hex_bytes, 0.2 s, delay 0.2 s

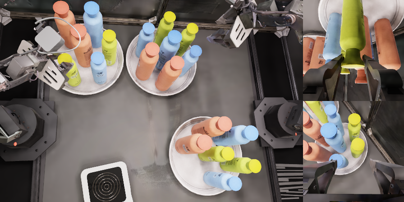R 297 588 377, -48 83 29, 52 0 85, 65. L -141 665 279, 47 71 52, -74 0 67, 33. Camera 846, 17 96 24, 99 -17 0

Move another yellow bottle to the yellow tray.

80080080080080080001E73C8007357FF7FC80DFFF
